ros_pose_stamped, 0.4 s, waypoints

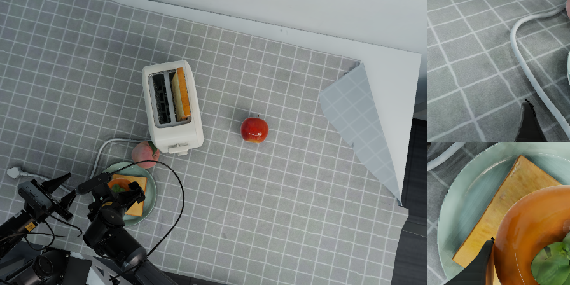R 238 136 77, 21 18 -96, 64 -77 0, 84. L 241 278 62, 76 -42 -50, -48 -88 0, 39. Camera 348 -94 922, 10 2 -99, 21 -98 1
right_pose: {position: {x: 0.2385, y: 0.1365, z: 0.0771}, orientation: {x: -0.932, y: -0.335, z: -0.131, w: 0.050}}
right_gripper: {position: 0.0835}
left_pose: {position: {x: 0.2412, y: 0.2781, z: 0.0623}, orientation: {x: 0.840, y: -0.215, z: 0.482, w: 0.125}}
left_gripper: {position: 0.0387}

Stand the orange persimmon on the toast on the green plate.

right_pose: {position: {x: 0.2332, y: 0.1450, z: 0.0696}, orientation: {x: -0.928, y: -0.344, z: -0.134, w: 0.045}}
right_gripper: {position: 0.0776}
left_pose: {position: {x: 0.2409, y: 0.2782, z: 0.0622}, orientation: {x: 0.841, y: -0.214, z: 0.482, w: 0.126}}
left_gripper: {position: 0.0397}
